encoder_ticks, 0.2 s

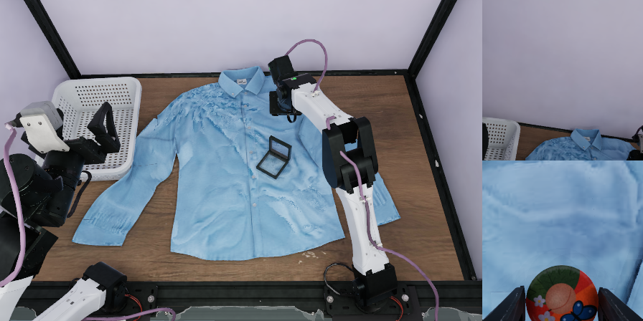R joints 19 138 119 -43 11 17, 553 -135 64, 49 -3 -87, -1 -100 3, 42. L joints -29 36 66 -27 -23 -14, 221 264 455, 100 -8 5, -9 -96 25, 96. Camera -186 -25 949, 53 2 -85, 0 -100 -2
2264,3618,3399,1557,2173,2245,42,1722,2462,2797,1742,1783,1893,96

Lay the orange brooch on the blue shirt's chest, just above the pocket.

2259,3665,3438,1609,2151,2218,39,1722,2462,2797,1742,1783,1893,96
